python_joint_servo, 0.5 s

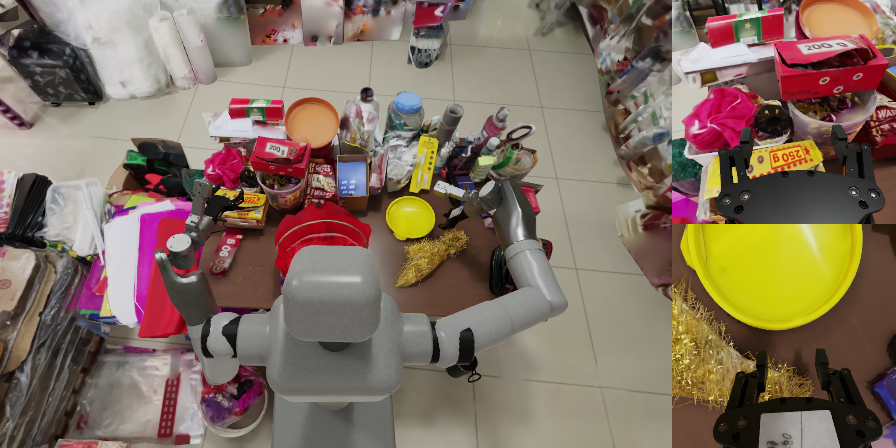R joints 60 62 -68 -70 21 27 64, 486 -372 79, 20 33 -92, 88 -48 2, 43. L joints 5 15 -30 -125 -5 48 -46, 464 330 267, 93 -26 -27, -27 -96 -1, 70. Camera -163 2 1239, 47 0 -88, 2 -100 1
right.servo_j([1.044, 1.086, -1.192, -1.229, 0.358, 0.465, 1.117])
right.gripper.move(0.043)
left.servo_j([0.087, 0.262, -0.526, -2.175, -0.092, 0.842, -0.801])
left.gripper.move(0.070)

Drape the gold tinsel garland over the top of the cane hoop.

right.servo_j([1.128, 1.075, -1.279, -1.233, 0.150, 0.200, 1.264])
right.gripper.move(0.051)
